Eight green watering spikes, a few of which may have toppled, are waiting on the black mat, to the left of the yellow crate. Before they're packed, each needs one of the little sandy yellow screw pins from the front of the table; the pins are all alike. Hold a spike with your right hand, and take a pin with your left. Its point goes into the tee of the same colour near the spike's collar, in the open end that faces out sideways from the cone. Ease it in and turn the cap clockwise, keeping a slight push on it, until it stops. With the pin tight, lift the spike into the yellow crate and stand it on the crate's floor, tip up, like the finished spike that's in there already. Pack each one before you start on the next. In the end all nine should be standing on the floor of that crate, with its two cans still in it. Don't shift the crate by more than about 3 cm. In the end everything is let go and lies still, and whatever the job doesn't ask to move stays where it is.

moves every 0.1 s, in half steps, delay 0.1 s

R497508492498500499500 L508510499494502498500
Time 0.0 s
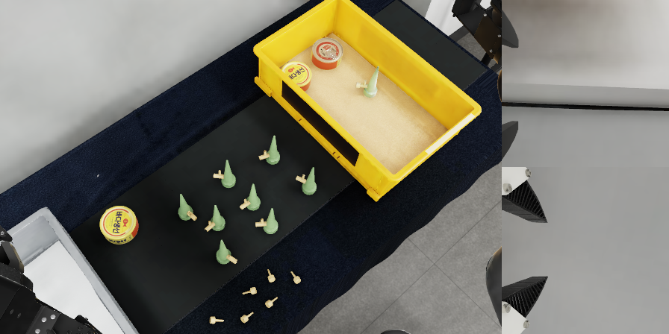C563 R544637446455493589588484544083e620681309 L395647301409487539539497592084e516683224

R496516483494500498500 L517522501488506495500
R489536464490498497500e529498491 L538546501477512491500e487500429
R486546451487498494500e537498487 L554564501468516488500e480496407
R479564435482496490500 L573582504458524485500
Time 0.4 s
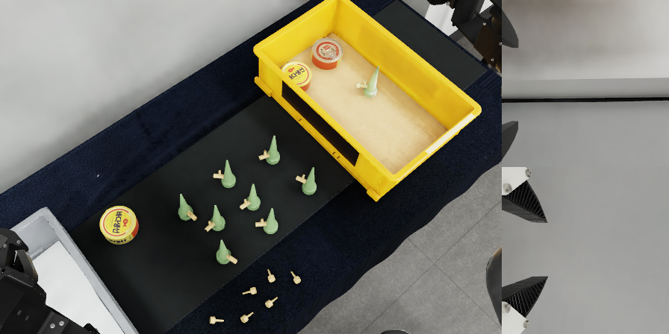C563 R543642442455498589588485545083e622681308 L399654301410497544544506589084e515683217

R476566427481496492500 L584594506455528482500
R474570420480496493500 L585594502453530484500
R474576417478496492500e518502476 L585596502453532484500e460472421
R474576417477496491500e517500483 L584596503455534485500e450468426
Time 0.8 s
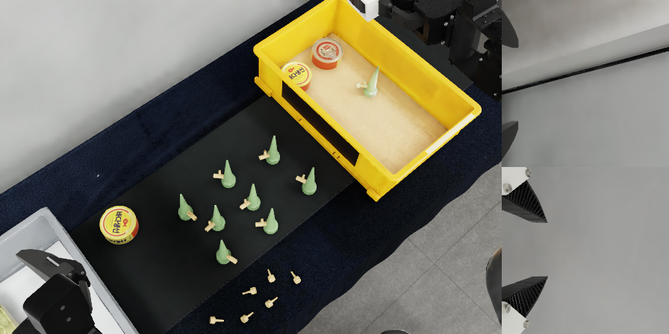C563 R539656428453513588586486548083e624682302 L415673302422524558563526574084e511680201

R474576417478494489500 L584596503456536486500
R474572417479496490500 L585598502459540486500
R474576417478496492500 L585598502461542488500
R470576414478496492492 L582600499461544488486
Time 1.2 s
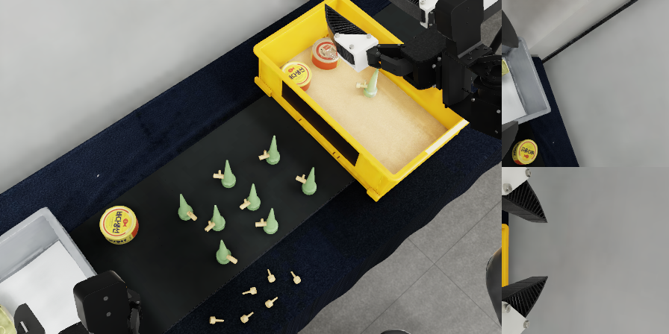C563 R534673410453532582584488553083e624683298 L434694302445553565584538540084e499672188

R474576417477496491492e484504479 L585602499462544486486
R472576416477496491475e482504482 L582600499466546487462
R475572421478498492478 L584600500470548485467
R472574416478498492468 L581602498472550487461
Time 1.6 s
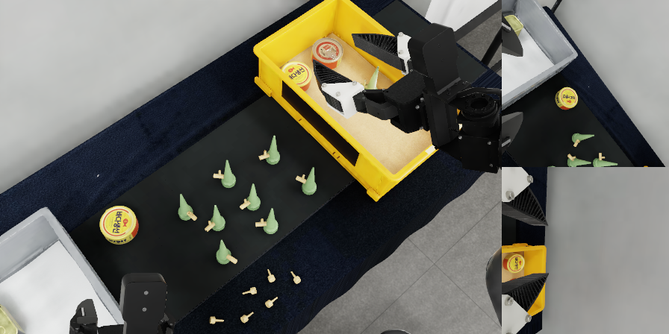C563 R530689394455548576583490555065e619684292 L451714302474572564594533501052e486663184

R472578413477496491477 L581600498473550485476
R473578414477496491478e480502480 L581602498476552485483
R474578417475498492486e495500496 L581600498480552486492
R477582420477498491490 L579602494482552484500
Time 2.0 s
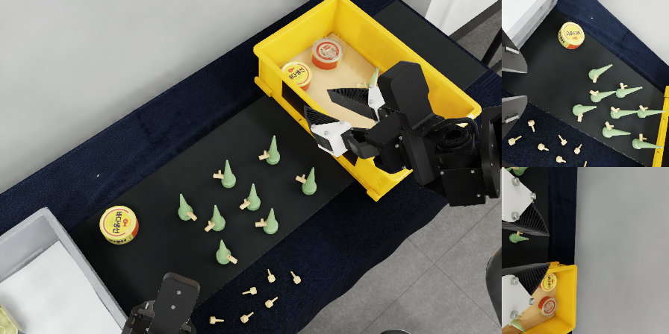C563 R525702379457560567581493558041e614685287 L466731303502582557591522466028e478658188

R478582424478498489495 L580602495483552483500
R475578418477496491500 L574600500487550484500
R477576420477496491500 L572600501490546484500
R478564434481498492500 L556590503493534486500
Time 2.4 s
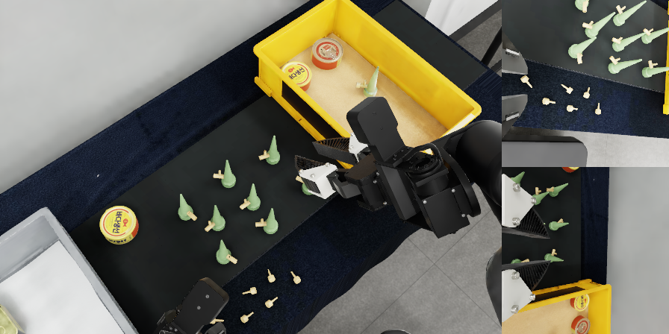C563 R522717364461573556580497559035e614685287 L483751302531585543574507433026e476661198

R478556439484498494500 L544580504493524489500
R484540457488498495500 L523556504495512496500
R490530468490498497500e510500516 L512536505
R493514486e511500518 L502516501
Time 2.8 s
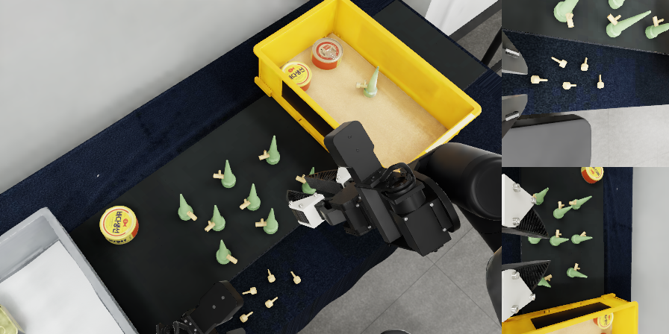C563 R519727353464580548580500560035e613685287 L491764303541584534563501423026e479667209

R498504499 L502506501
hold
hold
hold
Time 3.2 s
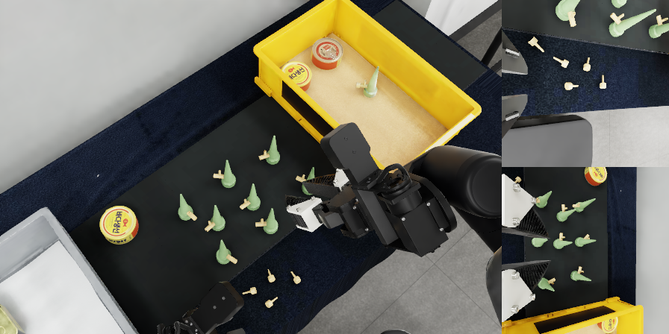C563 R518728352464581547579500561035e614685289 L491766303541584534563500423026e479667210

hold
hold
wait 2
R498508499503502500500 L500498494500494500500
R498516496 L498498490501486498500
